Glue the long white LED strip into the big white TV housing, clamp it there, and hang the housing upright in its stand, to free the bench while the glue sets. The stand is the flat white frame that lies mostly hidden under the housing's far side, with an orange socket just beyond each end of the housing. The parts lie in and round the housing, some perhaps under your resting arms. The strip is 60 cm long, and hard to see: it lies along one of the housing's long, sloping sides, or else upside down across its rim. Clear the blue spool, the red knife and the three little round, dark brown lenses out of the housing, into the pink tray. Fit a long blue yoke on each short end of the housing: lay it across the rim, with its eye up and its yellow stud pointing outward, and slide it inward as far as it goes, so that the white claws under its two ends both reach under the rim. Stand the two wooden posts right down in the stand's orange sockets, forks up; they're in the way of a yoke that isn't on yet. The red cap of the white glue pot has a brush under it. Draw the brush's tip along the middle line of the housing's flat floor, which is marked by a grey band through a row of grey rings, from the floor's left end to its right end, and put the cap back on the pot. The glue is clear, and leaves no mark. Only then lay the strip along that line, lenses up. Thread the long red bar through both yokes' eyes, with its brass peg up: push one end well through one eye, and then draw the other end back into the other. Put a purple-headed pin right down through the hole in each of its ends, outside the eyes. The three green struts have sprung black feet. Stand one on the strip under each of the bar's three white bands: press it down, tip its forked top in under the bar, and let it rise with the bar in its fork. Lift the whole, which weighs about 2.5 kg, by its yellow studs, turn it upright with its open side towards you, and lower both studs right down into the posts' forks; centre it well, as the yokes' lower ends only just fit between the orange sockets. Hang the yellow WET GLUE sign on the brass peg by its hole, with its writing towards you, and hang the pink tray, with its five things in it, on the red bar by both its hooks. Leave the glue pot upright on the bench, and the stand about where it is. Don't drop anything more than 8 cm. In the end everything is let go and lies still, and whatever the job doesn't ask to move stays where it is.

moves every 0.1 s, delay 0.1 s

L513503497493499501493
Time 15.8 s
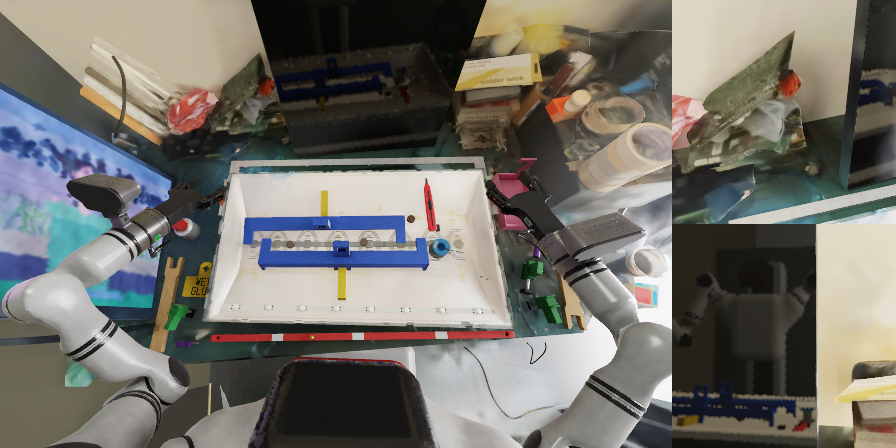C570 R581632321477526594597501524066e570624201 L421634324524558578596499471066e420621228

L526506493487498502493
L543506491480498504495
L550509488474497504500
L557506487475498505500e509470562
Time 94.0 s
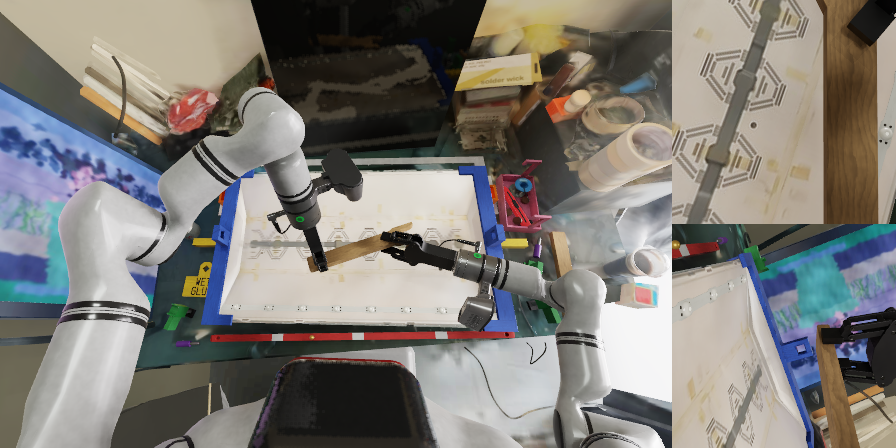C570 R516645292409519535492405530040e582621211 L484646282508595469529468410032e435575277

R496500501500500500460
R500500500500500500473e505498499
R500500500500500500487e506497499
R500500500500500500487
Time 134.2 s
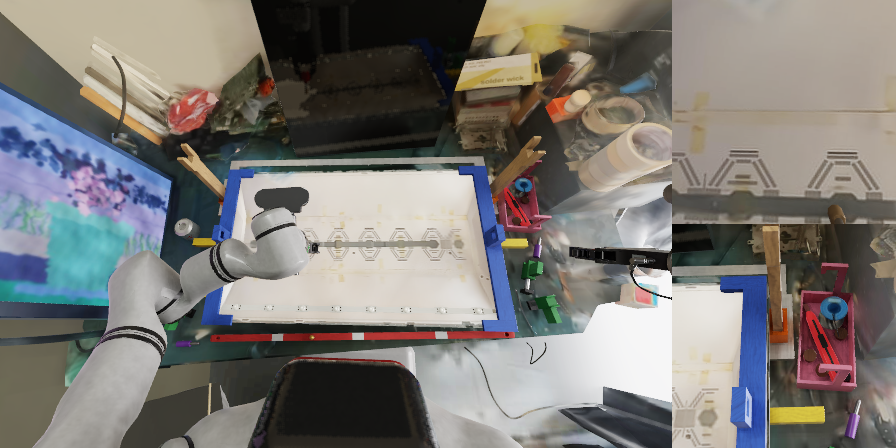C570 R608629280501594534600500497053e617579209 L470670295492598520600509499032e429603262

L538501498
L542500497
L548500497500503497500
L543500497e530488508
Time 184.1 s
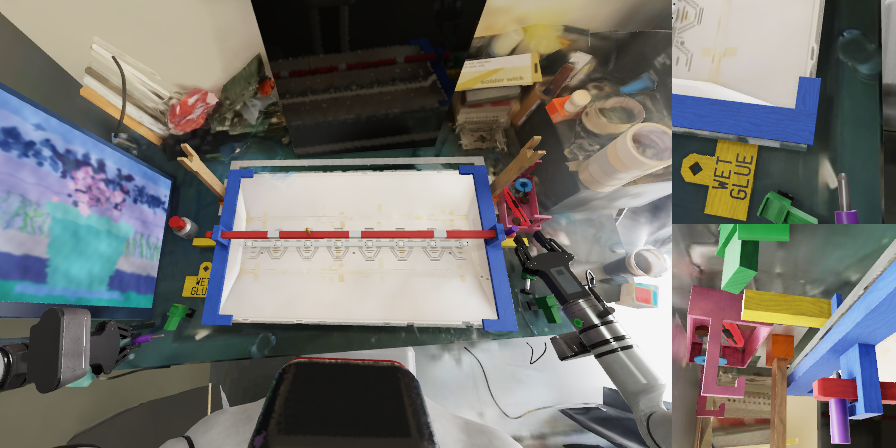C570 R591643291479532592403507475035e580608173 L391641245508599514505514401013e386577185

R505499487501480488500 L499484531509519508490
R505498486503475485500 L498494538511522509490
R507498486503474484500 L497499544514524510490
R506497486503473484500 L498500546515526509490
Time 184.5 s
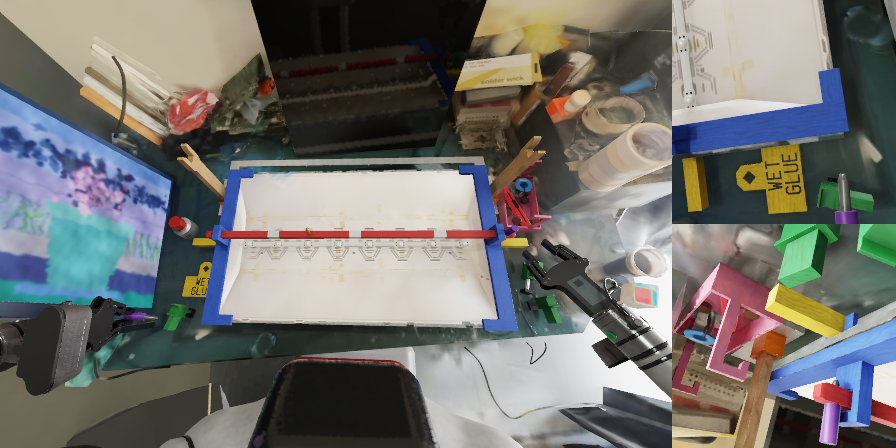C570 R594644285457536583420527447035e592603179 L390636260502596528472527408013e385578189

R506497485503473483500 L500500544517524509490
R507497486502474483500 L500500542519523509490
R507498485502473483500 L503501537520522510490
R508499485502473483500 L503501533521519510490
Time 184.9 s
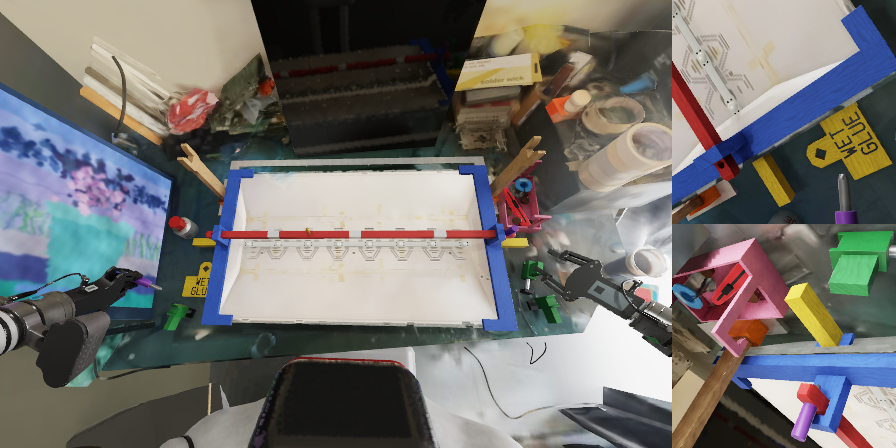C570 R596643279441545567449544426035e605597190 L390636275502588548440539431013e388586188

R508498485502473483500 L507501528522518510490
R508498485503474483500 L508500525522516511490
R509498485502474483500 L513500523522515512490
R509499484502474483500 L516500522523514514490
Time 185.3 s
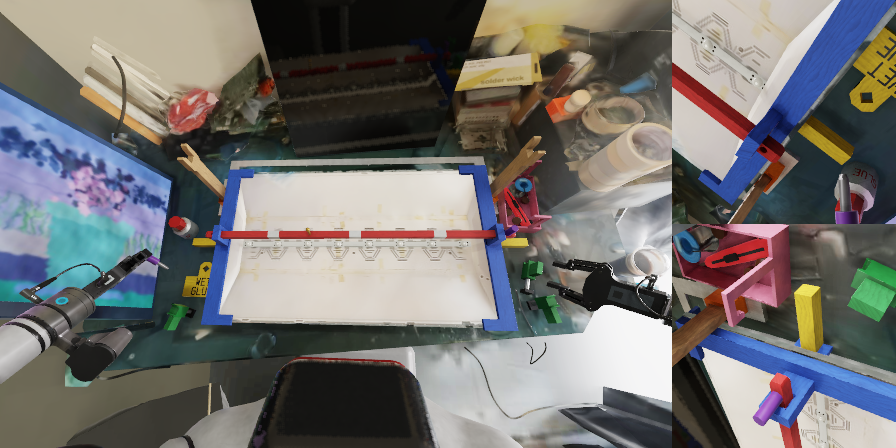C570 R599644271432560541498555416035e614586206 L393635288505567574414541470013e404602182

R509498485502474483500 L522500521522513515490e556535494
R509499485502474483500 L526499521521512516490
R510499485503474483500 L532500523518512517490
R510499484503474482500 L533501523516512518490
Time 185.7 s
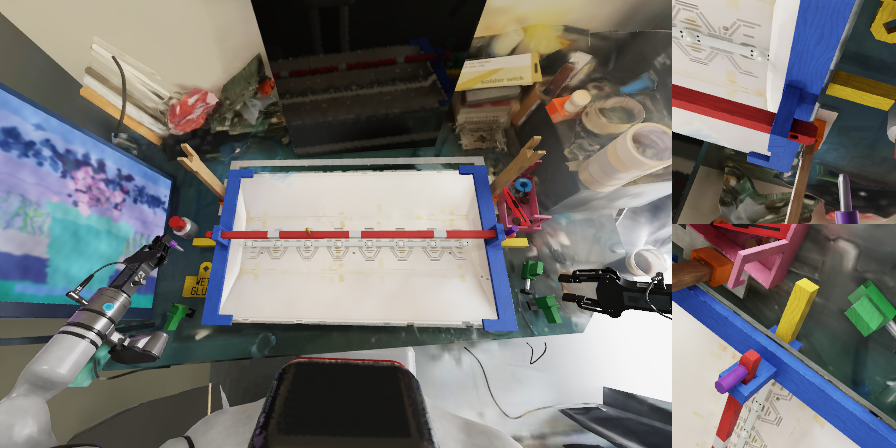C570 R603644265437575519542553426035e617579213 L404635297509544589402519500013e421612180

R510500483502474482500 L527506522513512516490e515505501
R511501483502474482500 L520510520511511512490e499501502
R512503484503474482500 L510510514508509509490
R511505484503474482500 L508507511506507505490
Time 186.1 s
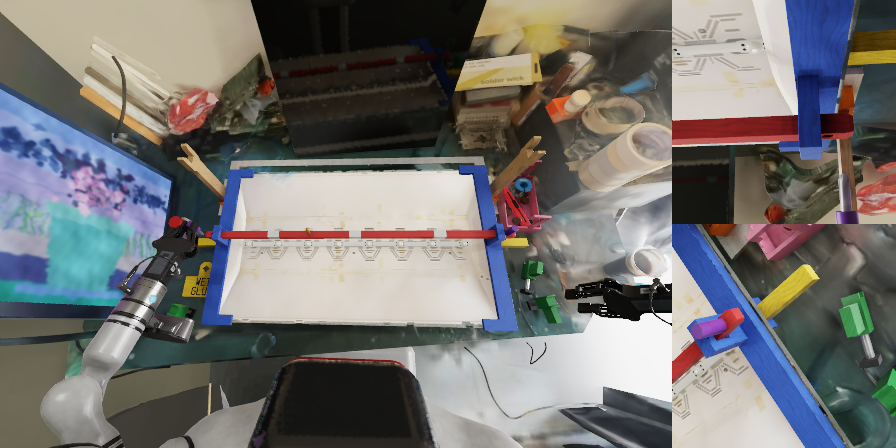C570 R606644258454589501578541452035e618574212 L413639304517532593402496519013e427615181

R511509483502474483500 L505503507503503502490
R511511483502474483500 L503500503e490494496
R511511484503475483500 Le487491492
R511511484503475483500 L497500499
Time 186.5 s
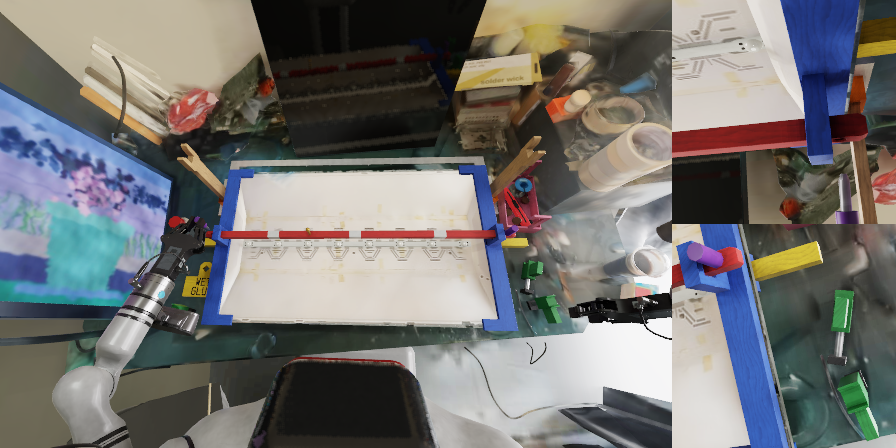C570 R610648252478597491597520487035e618571208 L414640306519530594402494521013e425615182

R510510486502479485500
R508508488502482488500
R506505491502487491500
R505504493501491493500 Le491494496
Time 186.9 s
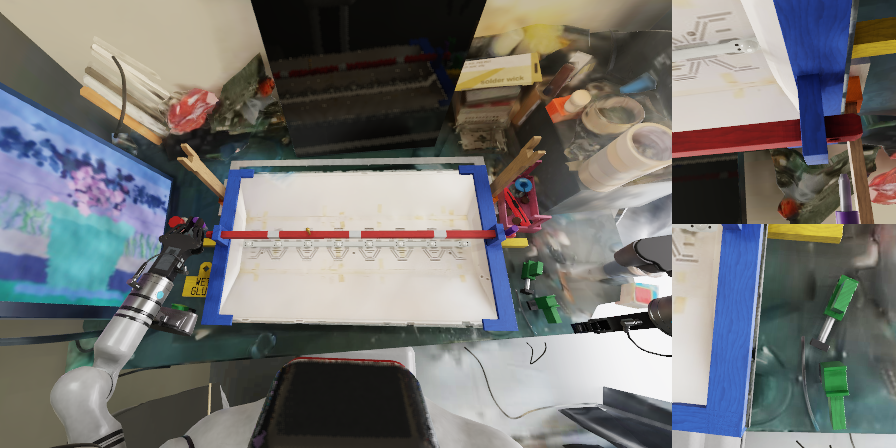C570 R613651247498600491599503513035e618570203 L414640306519530594402494521013e423614181

R503502497501495496500 Le491494496
hold
hold
hold
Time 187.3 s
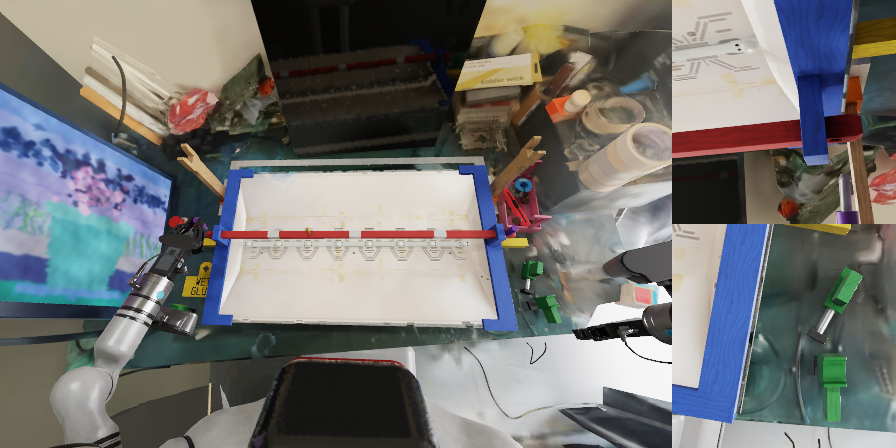C570 R613652246502600492598500517035e618570201 L414640306519530594402494521013e421613180

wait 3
L501502500
L501505499499500499490
L501505499
L501506500
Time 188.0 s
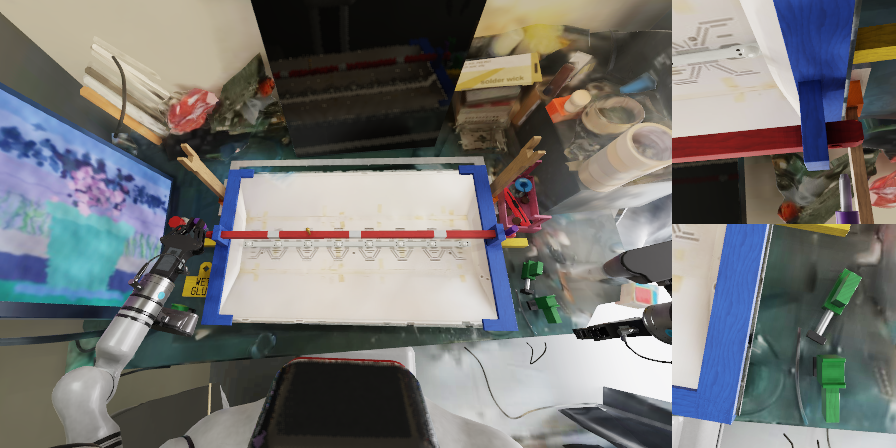C570 R614652246502600492598500518035e618570201 L414641306518531593402495521013e421613180

L501506500
L502505500500500498490e496497498
L502505500e495497498
L499506499
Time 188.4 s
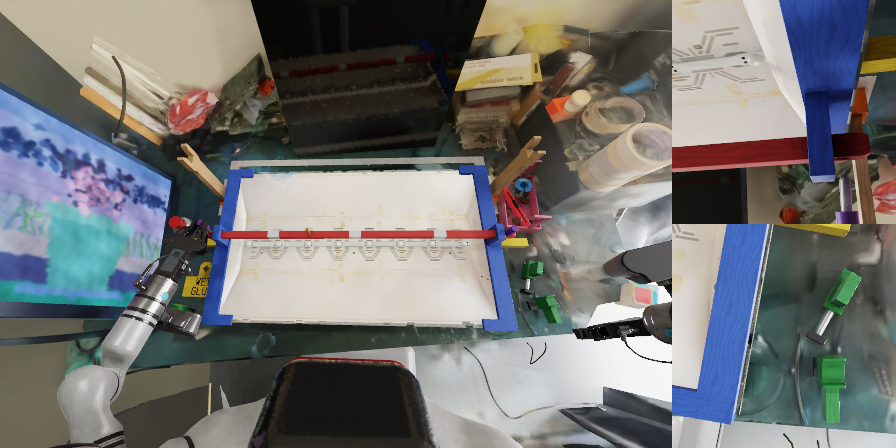C570 R614652246502600492598500518035e618570201 L414644306519531593402496521013e421613180

L499505500
L501505500
L501505500
L501504500
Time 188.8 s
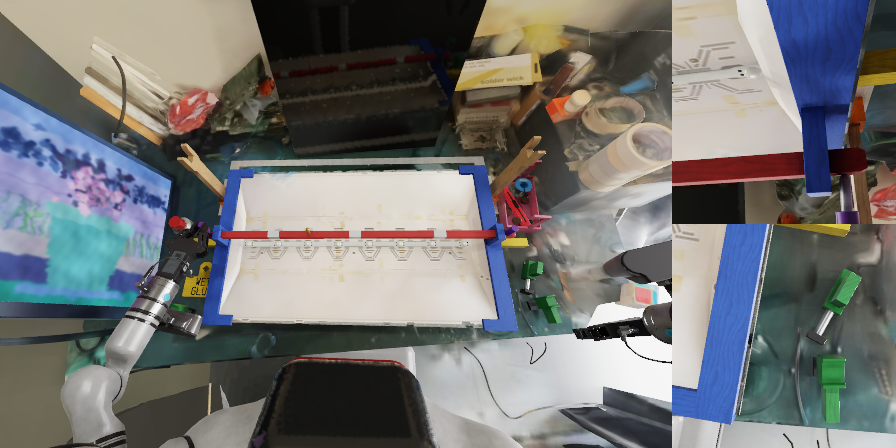C570 R614652246502600492598500518035e618570201 L414646306519530593402496521013e421613180

L500500500
hold
hold
hold
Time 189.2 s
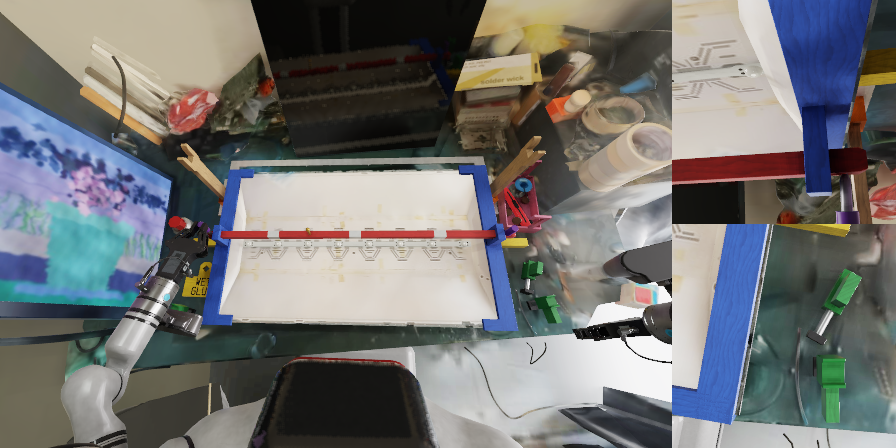C570 R614652246502600492598500518035e618570201 L413646306519530593402496521013e421613180

hold
L500495500
L500490500
L500492500
L499498500
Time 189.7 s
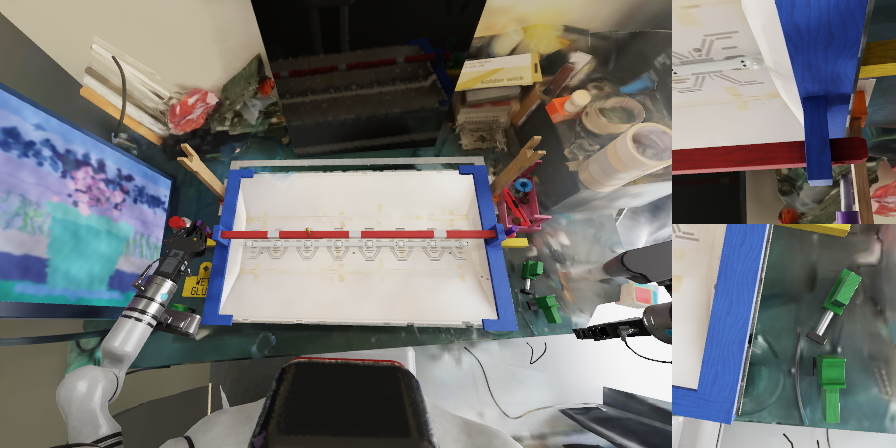C570 R614652246502600492598500518035e618570201 L414643306519531593402496521013e420612180

hold
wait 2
L501502501
L501505501499499498490
L502504501499499497490
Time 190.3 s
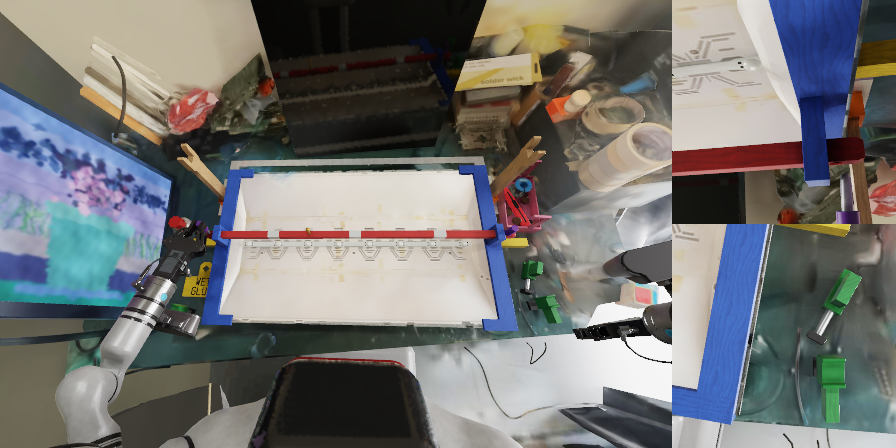C570 R614652246502600492598500518035e618570201 L414644306519531593402497521013e420612179

L501504500
L500506500
L500505500
L500506500
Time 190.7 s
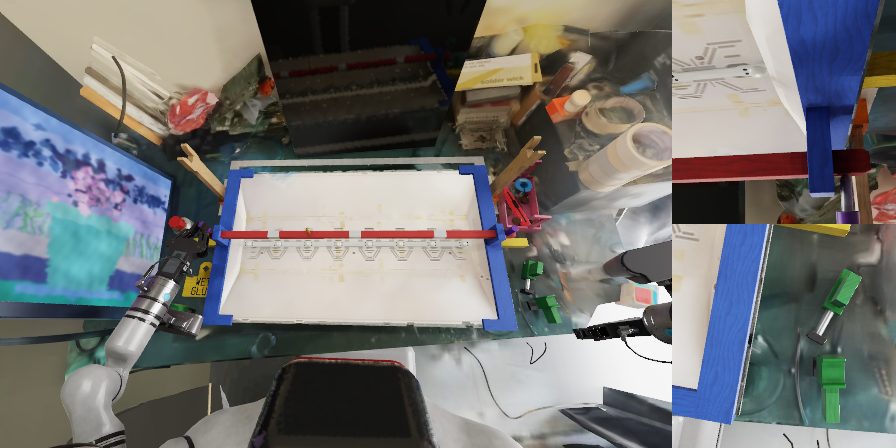C570 R614652246502600492598500518035e618570201 L414646306519531593402498521013e421612180

L499506500e497499500
L499505500e496498499
L498505500
L498506499
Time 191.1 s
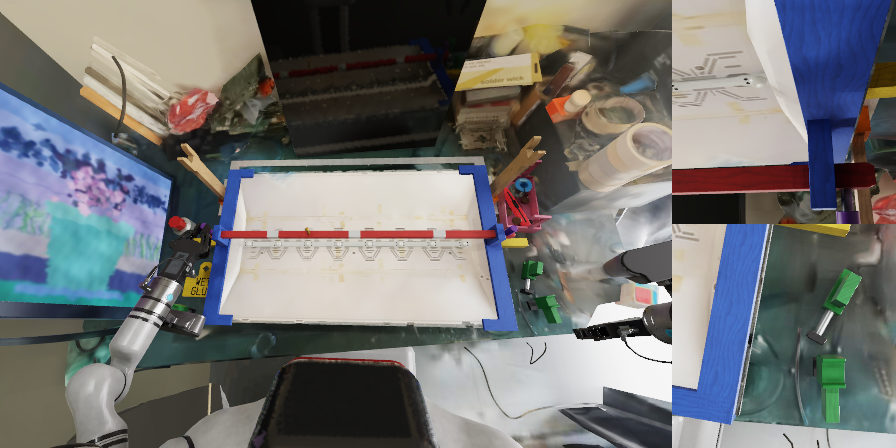C570 R614652246502600492598500518035e618570201 L414648306519531593402498521013e420612180

L499505500
L499505500
L499506500
L499506500
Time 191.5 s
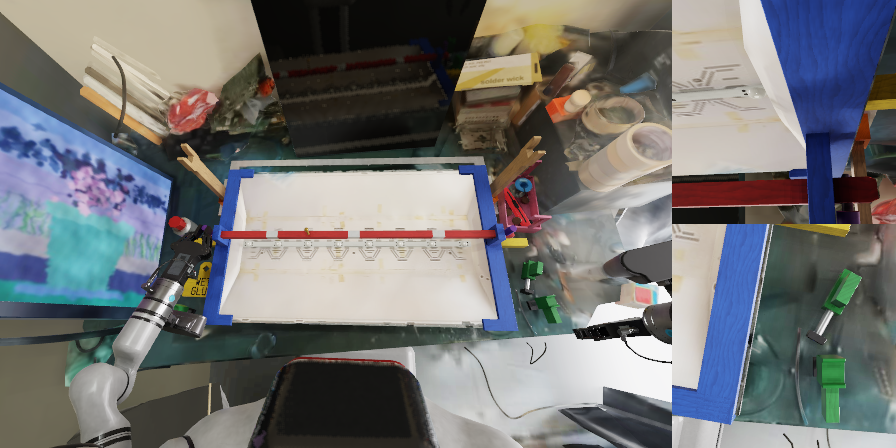C570 R614652246502600492598500518035e618570201 L413651305519531593402498521013e421613181

L499503500
Le496498499
L500500500
hold
